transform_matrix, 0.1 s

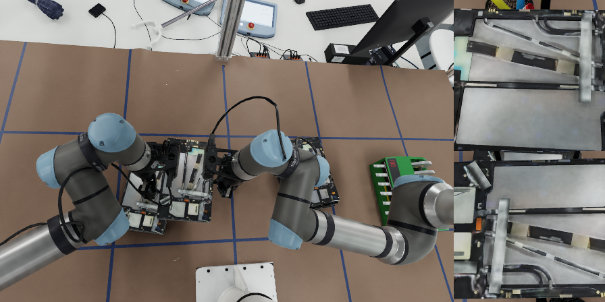R 361 74 185, 3 25 -97, 99 -12 0, 0. L 381 246 174, -3 -24 -97, -99 11 0, 88. Camera 149 195 980, 36 -18 -92, -7 -98 17
right matrix: 0.115 0.993 0.028 0.361 0.962 -0.118 0.245 0.074 0.247 -0.002 -0.969 0.185; gripper: 0.000
left matrix: -0.110 -0.993 -0.032 0.381 -0.963 0.114 -0.245 0.246 0.247 0.004 -0.969 0.174; gripper: 0.088

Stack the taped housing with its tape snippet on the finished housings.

right matrix: 0.129 0.991 0.033 0.358 0.958 -0.133 0.254 0.103 0.256 -0.002 -0.967 0.180
left matrix: -0.125 -0.991 -0.037 0.379 -0.959 0.130 -0.253 0.265 0.255 0.004 -0.967 0.169
